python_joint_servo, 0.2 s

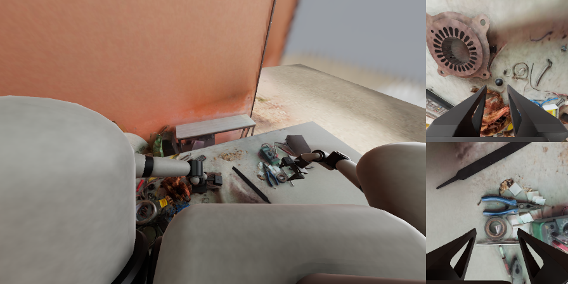R joints -7 53 -10 -77 -16 -27 -77, 435 -345 63, -8 43 -90, 99 17 0, 79. L joints -44 39 -88 -100 10 51 -23, 352 118 37, 3 -4 -100, -100 -4 -3, 39. Torso joints 689. Base. Camera 63 60 691, 70 0 -72, 0 -100 1
right.servo_j([-0.119, 0.929, -0.178, -1.345, -0.272, -0.477, -1.339])
right.gripper.move(0.079)
left.servo_j([-0.771, 0.685, -1.542, -1.752, 0.179, 0.883, -0.400])
left.gripper.move(0.039)
torso.move(0.689)
base.move(0.000, 0.000, 0.000)

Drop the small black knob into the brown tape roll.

left.servo_j([-0.762, 0.674, -1.539, -1.735, 0.179, 0.883, -0.400])
base.move(0.000, 0.000, -0.001)
